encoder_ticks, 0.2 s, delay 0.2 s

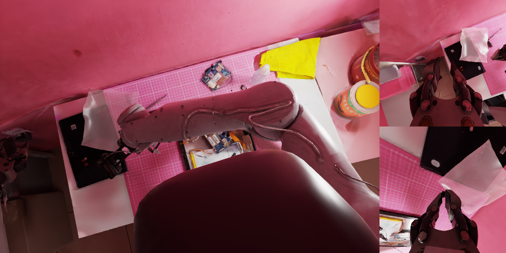R joints -9 -97 -19 -68 -35 -30 44, 335 174 58, 0 32 -95, 88 45 15, 6. L joints 32 15 -9 -116 8 -7 -12, 384 424 218, 66 -24 -71, -34 -94 0, 21. Camera 189 13 1015, 15 -4 -99, -27 -96 0
1943,947,1832,1280,1646,1708,2554,6,2407,2214,1946,730,2135,1972,1908,21

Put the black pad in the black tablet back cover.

1891,851,1856,1363,1593,1736,2544,3,2407,2214,1946,730,2135,1972,1908,21
